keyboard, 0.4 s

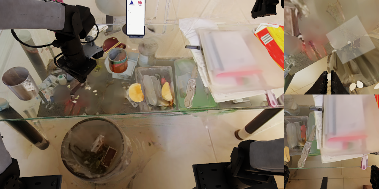R 302 250 382, -1 88 48, 100 -1 5, 94. L -175 545 408, 0 100 0, 87 0 -49, 7. Camera 558, 4 84 54, 100 -5 0

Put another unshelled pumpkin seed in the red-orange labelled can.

L> d5 r50 w3 x7
